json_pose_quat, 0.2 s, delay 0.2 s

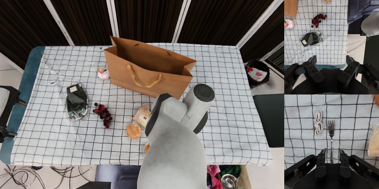R 427 -212 57, -1 -6 -100, 1 100 -6, 34. L 329 385 353, -1 1 -100, -100 1 1, 85. Camera 234 11 840, 37 -1 -93, 3 -100 3
{"right": {"position": [0.427, -0.212, 0.057], "rotation": [0.003, -0.003, -1.000, 0.029], "gripper": 0.034}, "left": {"position": [0.329, 0.385, 0.353], "rotation": [0.001, -0.704, 0.710, 0.005], "gripper": 0.085}}

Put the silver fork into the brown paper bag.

{"right": {"position": [0.426, -0.212, 0.056], "rotation": [0.003, -0.002, -0.999, 0.036]}, "left": {"position": [0.329, 0.385, 0.352], "rotation": [0.001, -0.704, 0.711, 0.005]}}
